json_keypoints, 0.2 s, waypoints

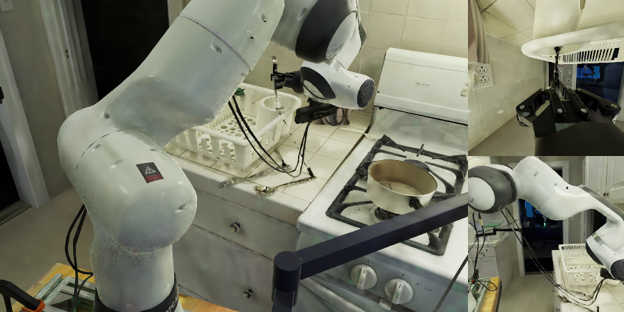R 788 -29 188, 63 75 -19, -76 65 1, 14. Camera -368 -266 628, 81 26 -52, 30 -95 0
{"arm": {"points": [711.8, -118.9, 211.0, 800.8, -40.0, 187.7, 774.7, -17.9, 187.9]}}

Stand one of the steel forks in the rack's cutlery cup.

{"arm": {"points": [715.8, -119.1, 192.1, 800.0, -36.9, 166.9, 784.6, -23.6, 166.9]}}
